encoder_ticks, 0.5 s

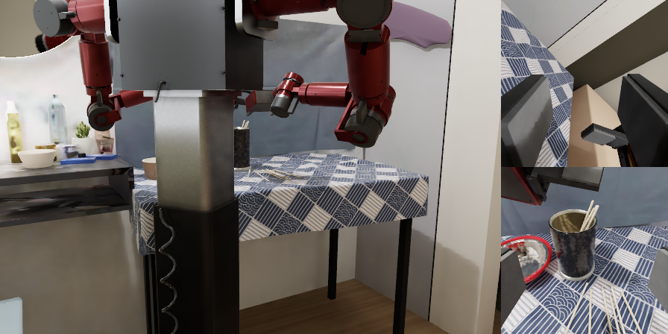R joints 136 -94 10 78 -9 -37 -122, 462 42 237, 64 68 -34, 73 -69 0, 78. L joints -104 -80 136 -105 -30 26 -43, 527 105 285, 56 -81 -14, -40 -42 82, 41. Camera -817 -560 295, 88 44 -18, 45 -89 0
3595,982,2159,2939,1950,1629,663,78,870,1139,3593,850,1703,2339,1556,41

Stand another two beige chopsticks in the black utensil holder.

3580,935,2071,2832,1965,1594,762,78,871,1138,3593,849,1703,2340,1555,40
